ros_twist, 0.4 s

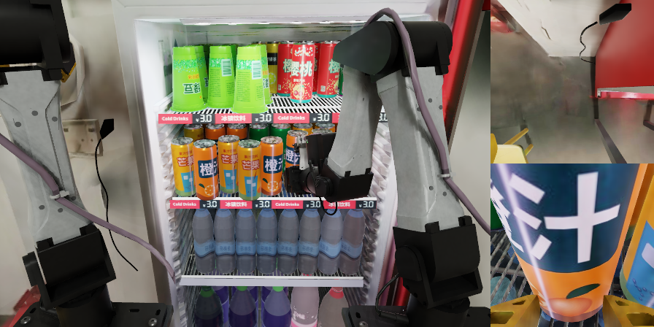R 428 -111 29, 92 16 -36, 17 -99 -1, 36. L 270 402 308, 48 4 -87, 3 -100 -3, 94. Camera -310 2 371, 93 3 -38, 3 -100 -1

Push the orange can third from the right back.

right_twist: {linear: {x: -0.032, y: 0.004, z: 0.036}, angular: {x: 0.02, y: -0.08, z: 0.04}}
right_gripper: {position: 0.035}
left_twist: {linear: {x: 0.000, y: 0.000, z: 0.000}, angular: {x: 0.00, y: 0.00, z: 0.00}}
left_gripper: {position: 0.094}
